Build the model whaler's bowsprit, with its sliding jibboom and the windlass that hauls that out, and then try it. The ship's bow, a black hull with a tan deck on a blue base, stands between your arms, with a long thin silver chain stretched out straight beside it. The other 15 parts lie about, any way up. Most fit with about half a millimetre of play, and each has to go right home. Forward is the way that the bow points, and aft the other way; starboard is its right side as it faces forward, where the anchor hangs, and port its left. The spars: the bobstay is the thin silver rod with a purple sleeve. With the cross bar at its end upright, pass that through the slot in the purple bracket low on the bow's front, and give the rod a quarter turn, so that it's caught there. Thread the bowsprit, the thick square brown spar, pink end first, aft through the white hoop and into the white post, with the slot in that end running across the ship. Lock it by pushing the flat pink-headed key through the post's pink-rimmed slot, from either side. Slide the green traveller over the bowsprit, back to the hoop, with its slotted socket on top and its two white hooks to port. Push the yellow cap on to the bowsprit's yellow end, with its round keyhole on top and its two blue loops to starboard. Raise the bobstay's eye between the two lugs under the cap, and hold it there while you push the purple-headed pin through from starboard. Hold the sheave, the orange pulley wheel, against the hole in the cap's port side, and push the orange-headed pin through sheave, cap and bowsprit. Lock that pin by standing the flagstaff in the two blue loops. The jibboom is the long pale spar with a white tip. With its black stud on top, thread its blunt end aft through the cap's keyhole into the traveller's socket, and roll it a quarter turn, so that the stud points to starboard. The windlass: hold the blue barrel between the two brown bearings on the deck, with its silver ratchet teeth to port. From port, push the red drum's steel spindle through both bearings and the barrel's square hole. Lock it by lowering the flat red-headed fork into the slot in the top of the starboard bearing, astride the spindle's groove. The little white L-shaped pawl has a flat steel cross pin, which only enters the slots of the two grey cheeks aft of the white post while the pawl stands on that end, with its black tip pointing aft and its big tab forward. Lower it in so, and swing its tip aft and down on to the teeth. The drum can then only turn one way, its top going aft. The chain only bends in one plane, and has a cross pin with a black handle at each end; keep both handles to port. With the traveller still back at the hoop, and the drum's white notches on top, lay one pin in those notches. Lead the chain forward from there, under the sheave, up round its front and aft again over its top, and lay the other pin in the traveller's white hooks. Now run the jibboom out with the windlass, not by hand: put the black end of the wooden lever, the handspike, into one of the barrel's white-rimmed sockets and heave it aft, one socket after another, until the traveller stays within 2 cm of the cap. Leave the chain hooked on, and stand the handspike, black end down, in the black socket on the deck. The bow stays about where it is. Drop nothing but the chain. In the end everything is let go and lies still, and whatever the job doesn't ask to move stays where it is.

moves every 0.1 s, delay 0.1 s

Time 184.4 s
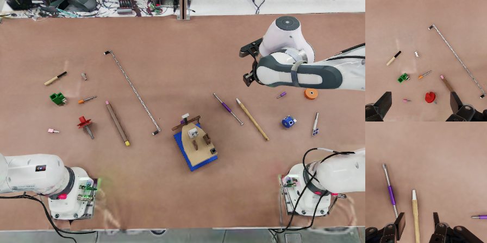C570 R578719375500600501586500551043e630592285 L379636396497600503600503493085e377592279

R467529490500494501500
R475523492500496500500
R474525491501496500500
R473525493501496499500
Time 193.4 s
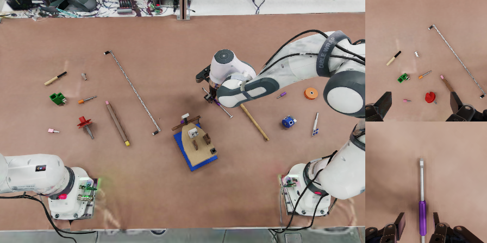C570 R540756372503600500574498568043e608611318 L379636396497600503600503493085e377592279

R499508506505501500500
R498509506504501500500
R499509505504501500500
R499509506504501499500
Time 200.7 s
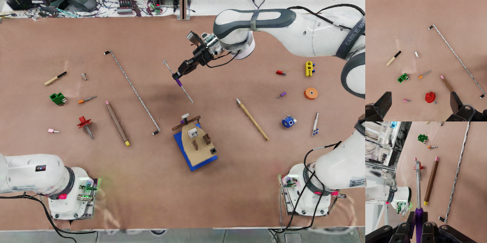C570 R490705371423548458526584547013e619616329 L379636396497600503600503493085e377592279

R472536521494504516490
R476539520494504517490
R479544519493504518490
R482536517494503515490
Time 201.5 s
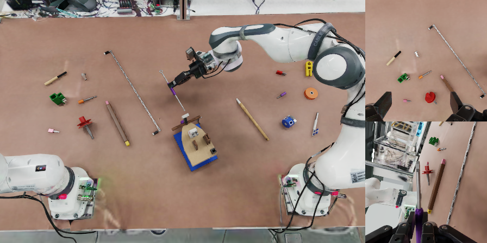C570 R483726371415523452505593537013e618640345 L379636396497600503600503493085e377592279

R491534511494504515490
R494528507494505514490
R496523503495505512490
R497519502496505511490
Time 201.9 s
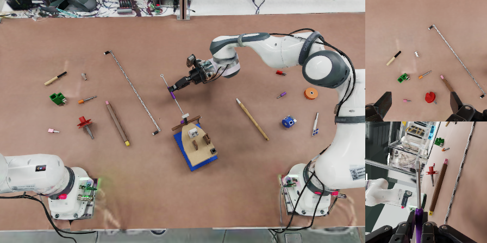C570 R483734371414511451494595531013e618652350 L379636396497600503600503493085e377592279

R497516503497504509490
R497513504497504507490
R497511503498505506490
R497510502498505505490
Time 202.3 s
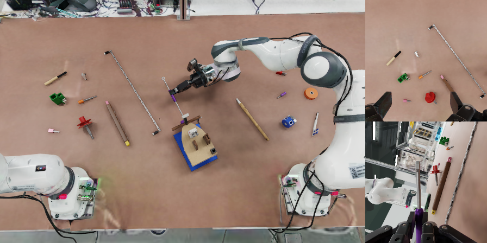C570 R484737368413504450488595528013e620657351 L379636396497600503600503493085e377592279

R498510500498505504490
R500510498498504503490
R501511498498504503490
R500511500498504503490
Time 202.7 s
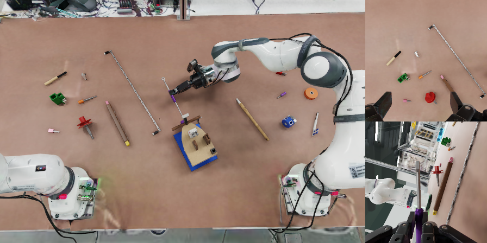C570 R484736368413503450487595528013e620657352 L379636396497600503600503493085e377592279

R500511501499505503490
R499510502499505503490
R499511502499505502490
R499511502498504502490
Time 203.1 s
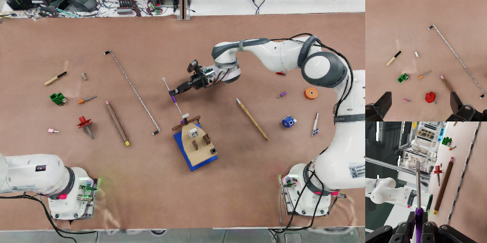C570 R484736367413502451486595528013e620657352 L379636396497600503600503493085e377592279

R499511502499504501490
R499510503499503501490
R499507503
R498502502
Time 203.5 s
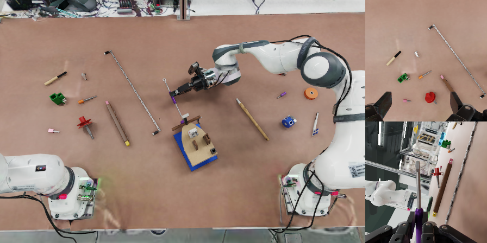C570 R484739367412500453485595527013e621659352 L379636396497600503600503493085e377592279

R498499503
R497497503
R498498502
R499499502
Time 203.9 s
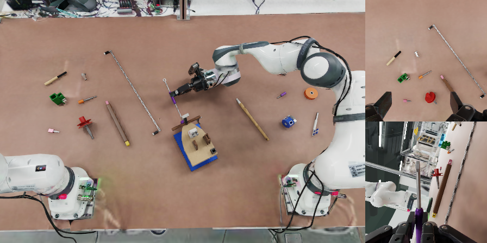C570 R484739367411499454485595527013e621660352 L379636396497600503600503493085e377592279

hold
hold
hold
hold
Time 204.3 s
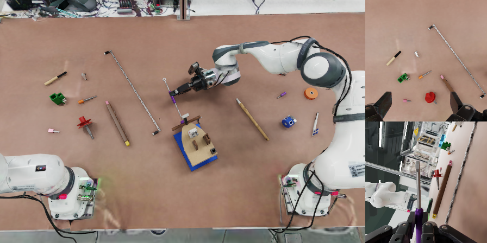C570 R484739368411499454485595527013e621660352 L379636396497600503600503493085e377592279

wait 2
R500501497
R499500495500499498490
R500500494
R501500493
R502500492
R504500491
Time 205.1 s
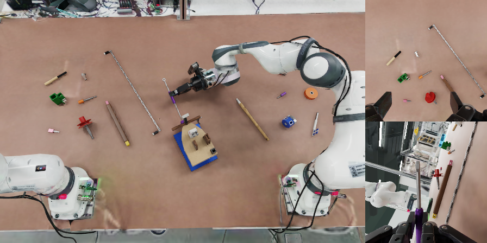C570 R484739368411499454485595527013e621660352 L379636396497600503600503493085e377592279

R505500490
R505500489
R506499488
R507499488
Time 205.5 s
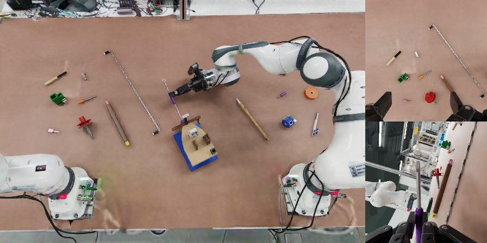C570 R484739367411499454485595527013e621660352 L379636396497600503600503493085e377592279

R507498488
R508497488
R508497490
R508497490
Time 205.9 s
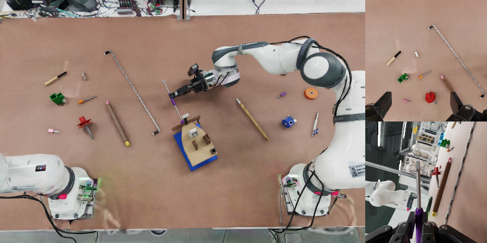C570 R484740366411500454486595527013e621660352 L379636396497600503600503493085e377592279

R508496490
R507497490
R507497490
R506497490
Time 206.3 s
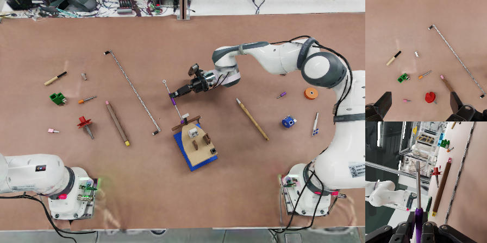C570 R484739366411500454486595527013e621659352 L379636396497600503600503493085e377592279

R505498490
R502498495
hold
R499499504
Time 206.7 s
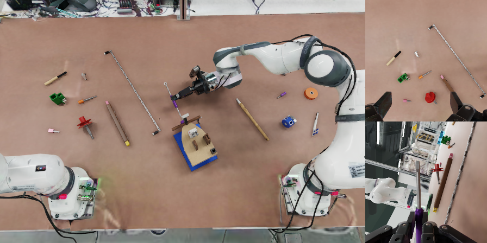C570 R486739362412501453487595527013e622656352 L379636396497600503600503493085e377592279

R498499505
R498500504
R498501503
R499501503
R499501503
R498501503
R498501503
R498501503
R499501501
R500501500
R500501498
R501501497
R501501496
R501501496
R500503496503502493490
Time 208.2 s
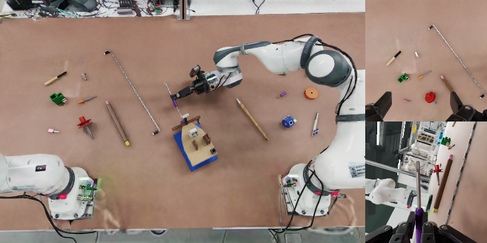C570 R486738363411501454487595528013e623656352 L379636396497600503600503493085e377592279

R499505496505503486490
R499505494507503480490
R501502489507502476490
R502503488508502472490
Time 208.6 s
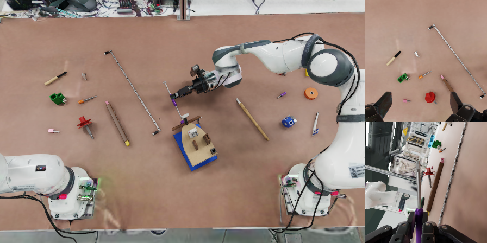C570 R485741365410511458497595532013e622652351 L379636396497600503600503493085e377592279

R502505489508502471490
R504505490508503470490
R506505491507503471490
R508505492507503471490
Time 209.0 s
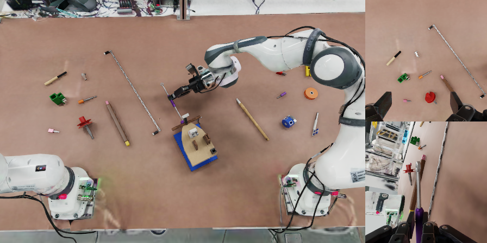C570 R482742364415540465524588541014e614638343 L379636396497600503600503493085e377592279

R509505493506503471490
R510504493506503471490
R509504493506503472490
R510504492507503473490
